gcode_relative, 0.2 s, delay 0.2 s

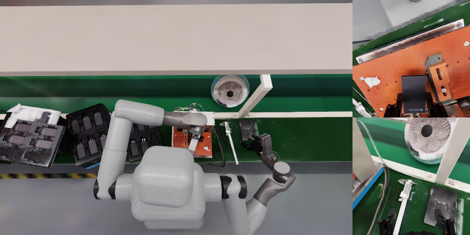R 263 -438 153, 76 32 -57, 38 -93 -1, 70. L 263 -135 145, -1 0 -100, 33 94 0, 41. Camera -7 -34 1206, 36 1 -93, 0 -100 -1

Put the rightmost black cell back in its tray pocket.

T2 G91 G1 X-0.7 Y31.6 Z1.4 A0.3 B-0.1 C5.7 S30.5
